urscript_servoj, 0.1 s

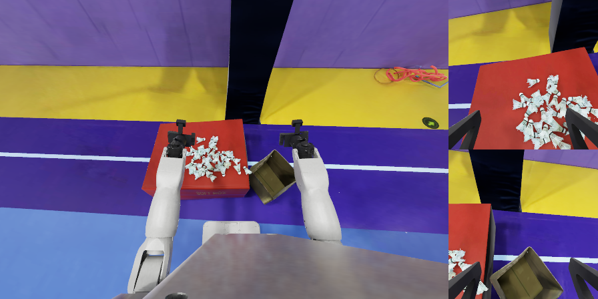R joints 5 -9 -1 98 -1 -40 0, 601 -298 602, 80 -9 -60, -1 -99 13, 89. L joints -5 9 -1 -97 -1 39 1, 608 285 594, 80 7 -60, -3 -99 -15, 89. Torso joints -30. Base. Camera 161 59 1302, 45 0 -90, 0 -100 0
servoj([0.0959, -0.1499, -0.0183, 1.7172, -0.0170, -0.7007, -0.0078]) # right
rq_move(2) # right
servoj([-0.0805, 0.1577, -0.0108, -1.6881, -0.0100, 0.6845, 0.0120]) # left
rq_move(2) # left
set_torso([-0.030])
set_base([0.000, 0.000, 0.0000])

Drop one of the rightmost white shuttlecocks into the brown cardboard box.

rq_move(0) # left
set_base([0.009, 0.004, 0.0000])
